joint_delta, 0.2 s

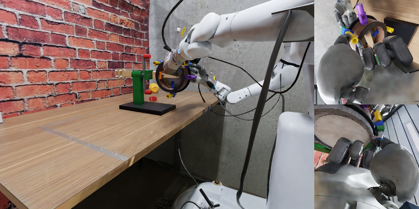R joints -72 -18 -17 -87 26 57 29, 377 -46 251, -4 97 22, -99 -1 -15, 0, tips -52 -162 219, -56 -165 222, -30 -140 134, -6 -137 139, 10 -146 127. L joints 92 56 -8 -145 -30 19 -2, 366 56 246, -12 -94 -32, 90 3 -44, 16, tips -56 157 216, -55 183 217, -28 153 120, -7 157 116, 12 161 110. Camera 28 820 242, 52 -83 -22, -85 -53 0

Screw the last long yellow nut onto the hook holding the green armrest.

Rt499501500i500500500m500500500 L523487531523585409526484t500500500i500500500m500500500r500500500
